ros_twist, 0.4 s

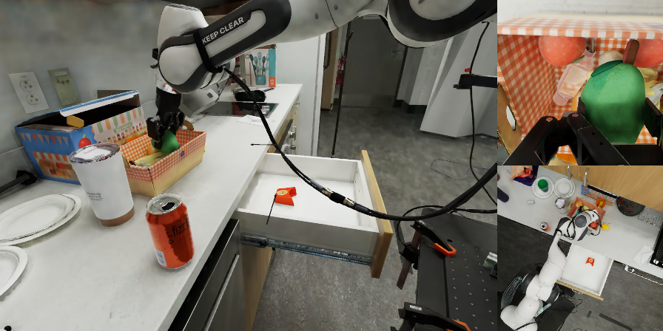R 864 85 290, 37 5 -93, -20 98 -3, 59. Camera 294 497 543, 50 -73 -46, -84 -55 -4

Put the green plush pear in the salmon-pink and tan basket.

twist: {linear: {x: 0.000, y: 0.001, z: -0.026}, angular: {x: 0.00, y: 0.00, z: 0.00}}
gripper: {position: 0.019}
